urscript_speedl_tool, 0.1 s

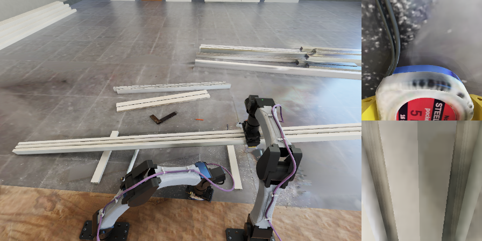R 344 664 503, 16 99 6, -4 6 -100, 64. L 87 842 294, 2 100 5, 92 0 -39, 71. Camera 845, 0 73 69, 100 0 0

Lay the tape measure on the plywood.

speedl(in_tool([0.000, 0.000, 0.000, 0.00, 0.00, 0.00]), a=5) # right
rq_move(193) # right
speedl(in_tool([0.000, 0.000, 0.000, 0.00, 0.00, 0.00]), a=5) # left
rq_move(173) # left
